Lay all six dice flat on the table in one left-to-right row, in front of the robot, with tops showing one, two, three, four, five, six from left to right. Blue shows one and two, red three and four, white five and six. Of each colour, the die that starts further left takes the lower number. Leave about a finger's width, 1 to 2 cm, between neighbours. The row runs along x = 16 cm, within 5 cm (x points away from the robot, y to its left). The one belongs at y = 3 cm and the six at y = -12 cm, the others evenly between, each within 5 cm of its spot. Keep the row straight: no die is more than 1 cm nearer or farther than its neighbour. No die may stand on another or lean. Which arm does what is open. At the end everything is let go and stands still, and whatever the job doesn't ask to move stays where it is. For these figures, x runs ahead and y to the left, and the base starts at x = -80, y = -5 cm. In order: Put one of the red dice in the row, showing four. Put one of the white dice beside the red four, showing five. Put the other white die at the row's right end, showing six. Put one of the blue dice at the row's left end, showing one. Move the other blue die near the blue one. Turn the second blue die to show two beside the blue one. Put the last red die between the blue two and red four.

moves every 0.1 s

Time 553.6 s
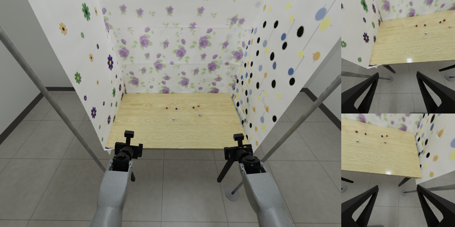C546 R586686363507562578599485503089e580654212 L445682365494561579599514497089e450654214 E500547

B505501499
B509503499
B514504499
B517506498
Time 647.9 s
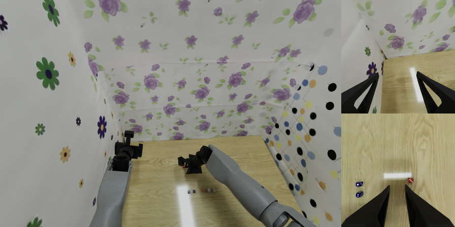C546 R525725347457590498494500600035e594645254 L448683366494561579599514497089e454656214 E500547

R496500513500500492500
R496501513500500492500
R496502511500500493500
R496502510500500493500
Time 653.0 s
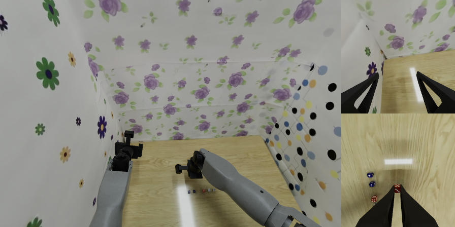C546 R531725337486599499493500600013e600645252 L448683366494561579599514497089e454656214 E500547

R517502473
R515501476
R514501477
R513502480
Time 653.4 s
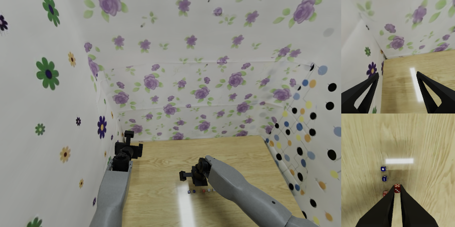C546 R536725329486599498493500600013e607645245 L448683366494561579599514497089e454656214 E500547

R512504482
R511505484
R509506485500501500500
R508507488
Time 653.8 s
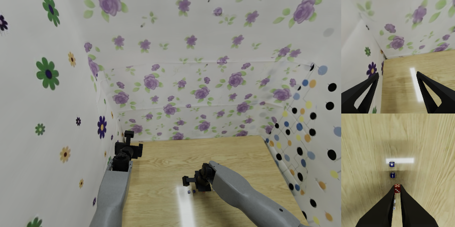C546 R540726323486599499493500600013e611645240 L448683366494561579599514497089e454656214 E500547

R507508489
R505509492
R503509495
R502506497
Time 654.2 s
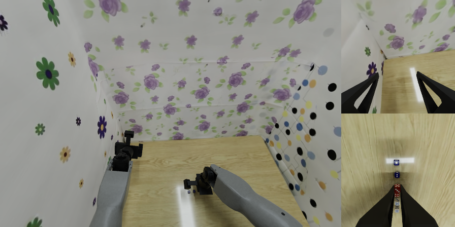C546 R541729321486599499493500600013e611645238 L448683366494561579599514497089e454656214 E500547

R501506498
R501507499
R500506499
R499505498
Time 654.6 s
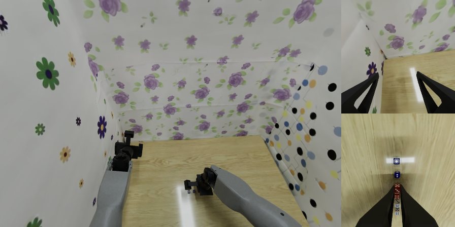C546 R542731321486599499494500600013e611646238 L448683366494561579599514497089e454656214 E500547

R499506499
R500506498
R500506498
R500503498
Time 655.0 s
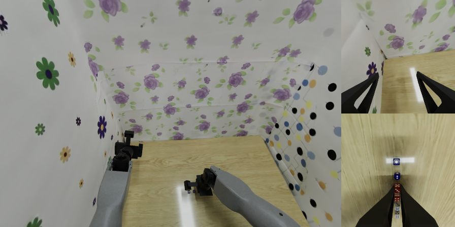C546 R542733321486599499494500600013e610646238 L448683366494561579599514497089e454656214 E500547

R499502499
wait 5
R499500499
R499499498
R499499499
hold
hold
hold
R500500499500501500523
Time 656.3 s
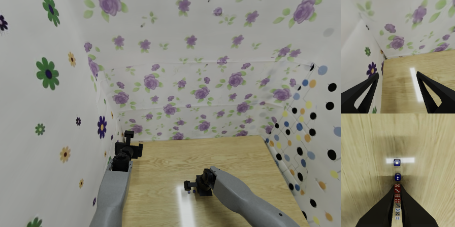C546 R542733320486599499494500600017e610646238 L448683366494561579599514497089e454656214 E500547

R499500499500501500523
R500500499500500500514
hold
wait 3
R502496501
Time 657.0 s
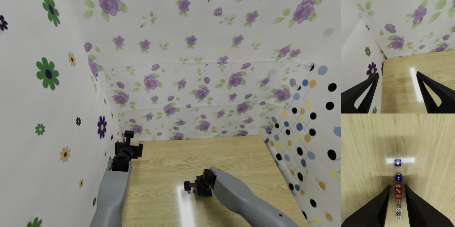C546 R541733320486599499494500600035e610646237 L448683366494561579599514497089e454656214 E500547

R503492501
R502487500
R504485500
R507487499500505500500
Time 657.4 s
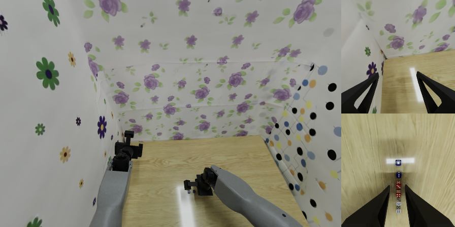C546 R541728320486599499495500600035e612646236 L448683366494561579599514497089e454656214 E500547

R510490498500509501500
R515490494499514503500
R518489489499516504500
R522486487500517504500
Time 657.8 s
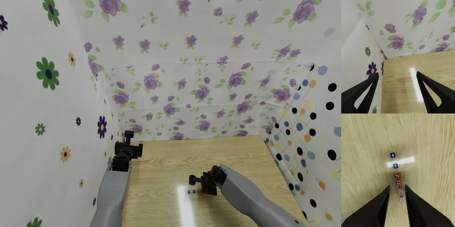C546 R547722320481598503515500599035e615645230 L448683366494561579599514497089e454656214 E500547

R523485486500517503500
R520486486500517503500
R516489487500517504500e492506461
R510493489500513503500e485508466
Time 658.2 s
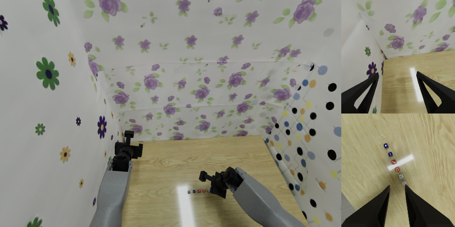C546 R557715319479597511539499592035e617646218 L448683366494561579599514497089e454656214 E500547

R502498488499510503500
R494501488499504503500
R497501495
hold
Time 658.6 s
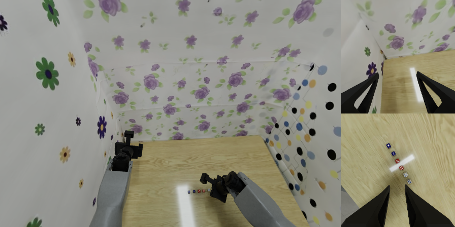C547 R555715312476597511544501590035e614647209 L448683363494561579599514497089e454655211 E500547

R501499502
hold
hold
hold
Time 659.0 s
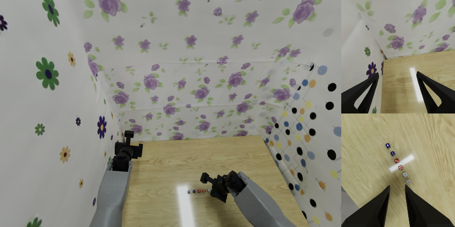C547 R555715312476597511544501590035e614647209 L448683363494561579599514497089e454655211 E500547

hold
hold
hold
hold
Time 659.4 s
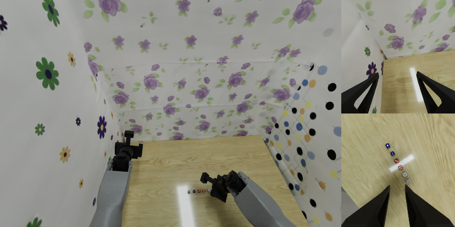C547 R555715312476597511544501590035e614647209 L448683363494561579599514497089e454655211 E500547

hold
hold
hold
hold
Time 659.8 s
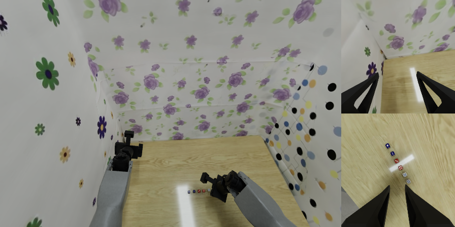C547 R555715312476597511544501590035e614647209 L448683363494561579599514497089e454655211 E500547

done
